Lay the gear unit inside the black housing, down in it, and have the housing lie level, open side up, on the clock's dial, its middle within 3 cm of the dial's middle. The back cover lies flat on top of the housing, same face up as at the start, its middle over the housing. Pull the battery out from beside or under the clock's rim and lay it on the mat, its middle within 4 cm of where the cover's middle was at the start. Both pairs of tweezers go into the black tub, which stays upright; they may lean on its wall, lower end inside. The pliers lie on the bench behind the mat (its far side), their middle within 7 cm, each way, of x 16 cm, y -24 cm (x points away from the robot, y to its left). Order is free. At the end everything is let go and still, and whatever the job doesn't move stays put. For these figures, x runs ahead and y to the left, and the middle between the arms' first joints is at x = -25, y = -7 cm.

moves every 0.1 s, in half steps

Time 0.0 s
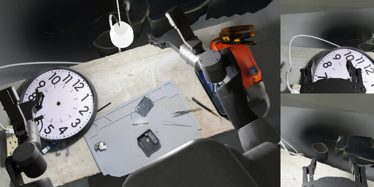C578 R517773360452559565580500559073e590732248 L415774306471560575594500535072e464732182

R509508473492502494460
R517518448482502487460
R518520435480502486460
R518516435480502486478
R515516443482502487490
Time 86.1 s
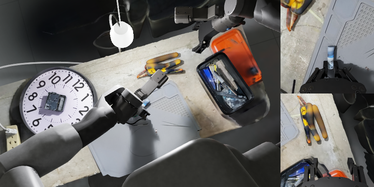C578 R546784354466594501504500600066e616675311 L503808301515598516573500431013e437705249

Le503492508
Le501492507
L496498503
L496500503
hold
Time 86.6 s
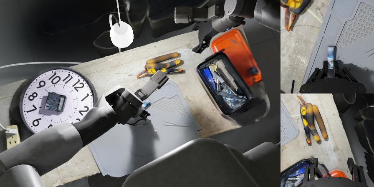C578 R546784354466594501504500600066e616675311 L503808301515598515573500431013e437704249

hold
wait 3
L500498500500500500518
L500496500500500500518
L498478499500500500515
L497462496
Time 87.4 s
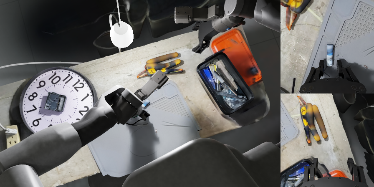C578 R546784354466594501504500600066e616675311 L502805301514598515572500431030e435703249

L490442493
L485432486
L472434475e452460485
L466440465e446454482
L461456465
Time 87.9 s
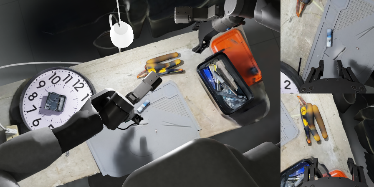C578 R546784354466594501504500600066e616675311 L496790295515598515573500431030e425695245

L467468468
L481484480
L495494493e495488502
Le501490507
hold
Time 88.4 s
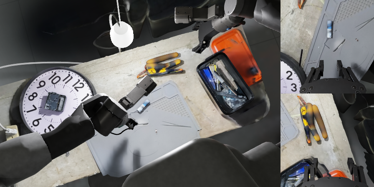C578 R546784354466594501504500600066e616675311 L493787291515598515573500431030e421692243

hold
hold
hold
hold
hold
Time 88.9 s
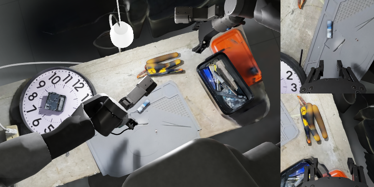C578 R546784354466594501504500600066e616675311 L493787291515598516572500431030e421692243

hold
hold
hold
hold
hold
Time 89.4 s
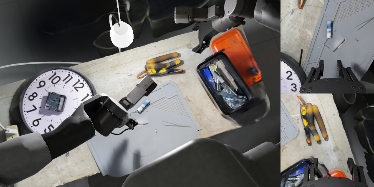C578 R546784354466594501504500600066e616675311 L493787291515598516572500431030e421692243

hold
hold
hold
hold
hold
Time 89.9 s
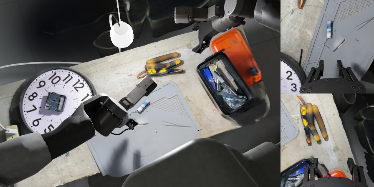C578 R546784354466594501504500600066e616675311 L493787291515598516572500431030e421692243

done
